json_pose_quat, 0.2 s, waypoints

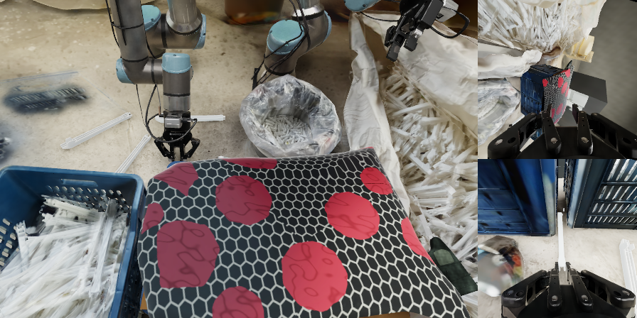R 449 -45 34, 60 6 -80, 9 -100 0, 18. L 318 462 423, 89 -29 -36, 42 22 88, 49. Camera 924 147 842, -55 -1 -84, -11 99 6
{"right": {"position": [0.449, -0.045, 0.034], "rotation": [0.014, -0.947, -0.044, -0.319], "gripper": 0.018}, "left": {"position": [0.318, 0.462, 0.423], "rotation": [0.508, 0.572, 0.593, 0.250], "gripper": 0.049}}

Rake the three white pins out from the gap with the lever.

{"right": {"position": [0.394, -0.048, 0.034], "rotation": [0.011, -0.949, -0.032, -0.315], "gripper": 0.000}}
